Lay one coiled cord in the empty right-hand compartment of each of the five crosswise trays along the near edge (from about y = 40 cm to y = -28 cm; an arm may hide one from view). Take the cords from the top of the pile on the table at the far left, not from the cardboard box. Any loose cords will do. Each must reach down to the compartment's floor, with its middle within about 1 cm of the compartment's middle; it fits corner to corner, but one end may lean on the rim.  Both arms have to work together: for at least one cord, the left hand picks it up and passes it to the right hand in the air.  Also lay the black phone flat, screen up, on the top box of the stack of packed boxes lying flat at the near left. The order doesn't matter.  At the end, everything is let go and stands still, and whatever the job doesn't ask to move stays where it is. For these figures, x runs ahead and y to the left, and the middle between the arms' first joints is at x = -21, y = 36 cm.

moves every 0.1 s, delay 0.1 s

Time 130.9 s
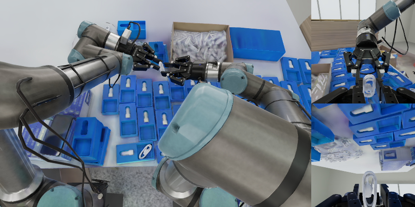C563 R503662371409530528470500404042 L501657372591530471470500405027

R497501501
hold
hold
hold
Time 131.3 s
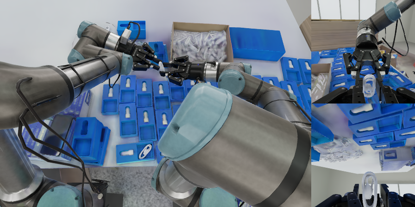C563 R503662371409530528470500404042 L501657372591530471470500405027

R499500500500500500460
R499500500500500500460
R499500500500500500460
hold
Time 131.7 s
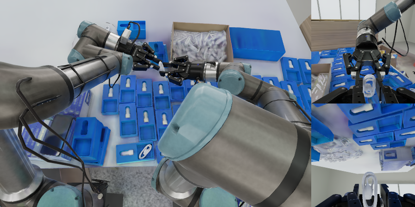C563 R502662371409530528470500404029 L501657372591530471470500405027

R500500500500500500471
R500500500500500500472
R500500500500500500472
R500500500500500500472 L500500501500500500514
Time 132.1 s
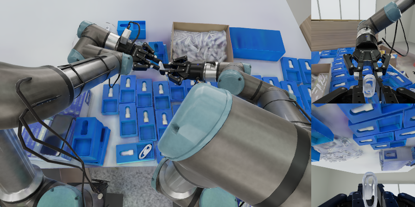C563 R502662372409530528470500405028 L501657372591530471470500405027

L499500501500500500514
L499500501500500500513
L499500500500500500514
R504499498 L495499502500499501510
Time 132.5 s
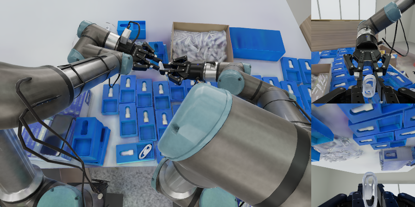C563 R502662372409530528470500405028 L501657372591530471470500405040

R508498497 L490498503500498502500
R520495493499501500490 L476494505500495505500
R531492490498502499490 L463489506501493507500
R550492482493505497490 L442485504501490511500
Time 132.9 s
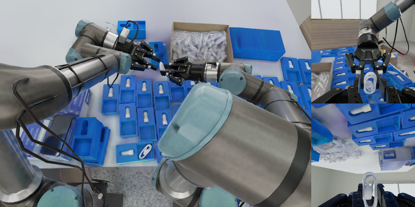C563 R504662370409530528470499405028 L498656373591532473471500404040

R566494474489507495490 L425481501502488513500
R583498465482512491490 L409479495502485516500
R595502457476516489490 L398477490502484517500
R604506451471520487490 L398478487502484517500
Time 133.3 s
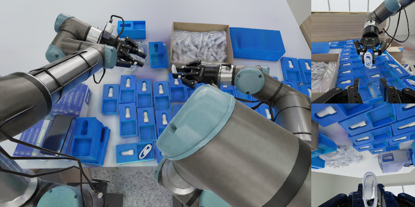C563 R521661364413538531463490407028 L479651374589543484482499402040

R609508447468524486490 L402480485502485517500
R612510444466527486490 L420484487502488514500
R613511443465530486490 L437488489501490511500
R614512442465533486490 L459492492501494507500
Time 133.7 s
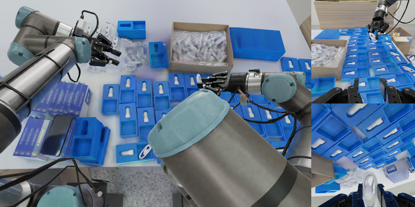C563 R547663351424556534444472422028 L457647371584554495494499400040

R615513443465535486490 L476495494500496504500
R615517443465538486490 L487498496
R615520443465540486490 L494499498
R614525443466542486490 L497500499
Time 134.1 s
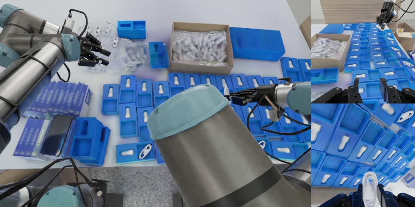C563 R574667337442574534422460452028 L451645370582557498498500400040

R614528443467544486490
R614531443468547486490
R614532443469549486490
R613533443470551486490
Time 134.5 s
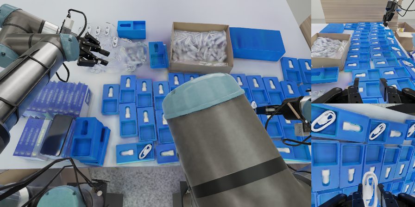C563 R601674324463588529407462495028 L451645370582557498498499400040

R613533443470552486490
R611534444471553485490
R609535445472554485490
R601538449476550486490
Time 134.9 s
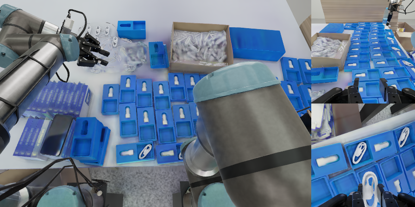C563 R624682312481596519410475537028 L451646370582557498498499400040

R593542453479545486490
R578543460485534489490
R565544467489525492490
R548537475493516495490
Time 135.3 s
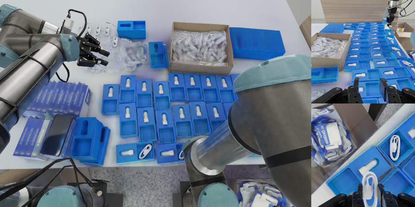C563 R648693300497600503431495572028 L451646370582557498498499400040

R536530481496509497490
R523519488498505498490
R514511493
R508505496
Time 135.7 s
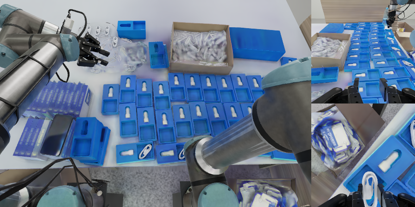C563 R655699296499600500436499577028 L451646370582557498498499400040

R505502498
R504501498
R503500499
hold
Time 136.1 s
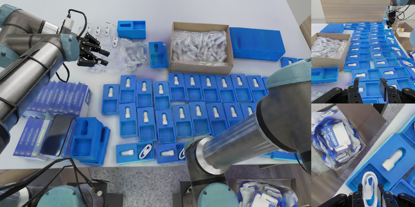C563 R657701295500600500437500578028 L451645370582557498498499400040

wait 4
R498502500
R497505500
R496511500
R495517501500499500490
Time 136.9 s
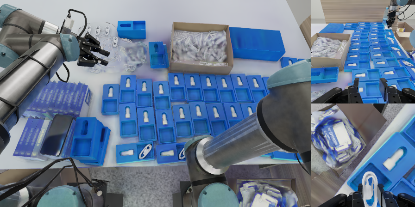C563 R657701295500600500437500578028 L451645370582557498498499400040

R495523501
R496527501
R497527501
R497526501
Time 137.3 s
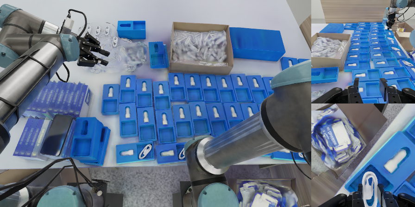C563 R656705295500600500437500578028 L451645370582557498498499400040

R498521500
R498517500
R498511500
R498507500
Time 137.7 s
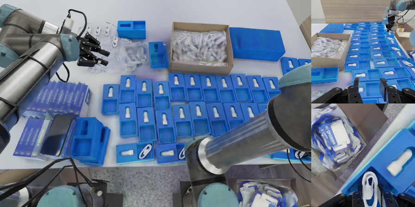C563 R656711295500600500437500577028 L451645370582557498498499400040

R498505500
R498503500
R499502500
hold
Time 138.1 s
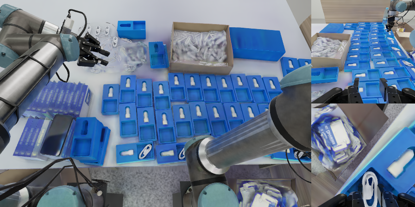C563 R656711295500600500437500577028 L451645370582557498498499400040

hold
hold
hold
R500499501500500500514
R500499501500500500509
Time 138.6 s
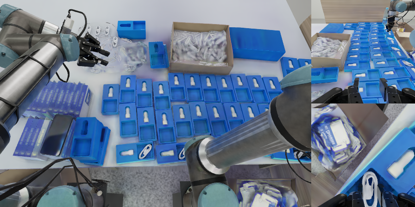C563 R656712295500600500436500577028 L451645370582557498498499400040

R500499501500500500509
R500499500500500500509
R500494500500500500506
R501489500
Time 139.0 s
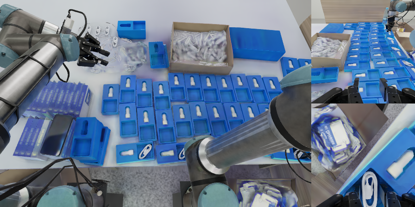C563 R655712295500600500436500577038 L451645370582557498498499400040

R501473503
R501460506
R501440514
R500425522
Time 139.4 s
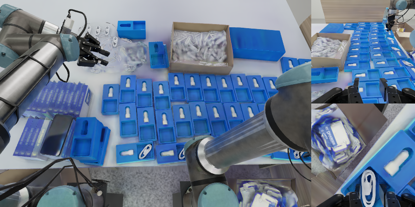C563 R656707296500600500436500577037 L451645370582557498498499400040

R500418530
R500416535
R499429531
R499443527
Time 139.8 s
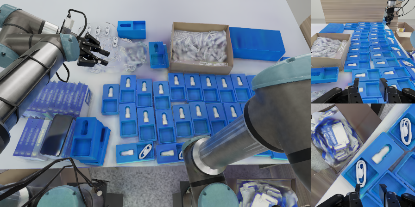C563 R656689302500600500436500577037 L451645370582557498498499400040

R499462518
R500477511
R500487506
R501493503
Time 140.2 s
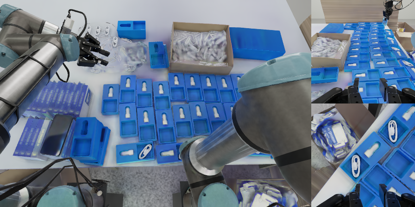C563 R655678307500600500436500577037 L451645370582557498498499400040

R501496501
R501498500
hold
hold
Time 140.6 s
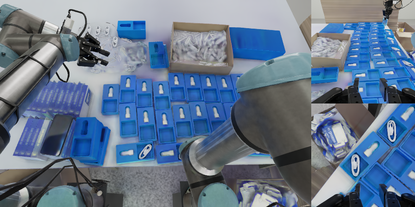C563 R656677308500600500436500577037 L451645370582557498498499400040

hold
hold
hold
hold
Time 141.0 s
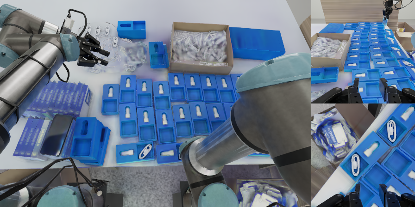C563 R656677308500600500436500577037 L451645370582557498498499400040

hold
hold
hold
hold
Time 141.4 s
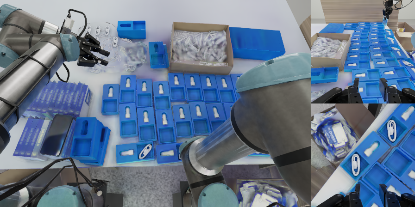C563 R656677308500600500436500577037 L451645370582557498498499400040

hold
hold
hold
hold
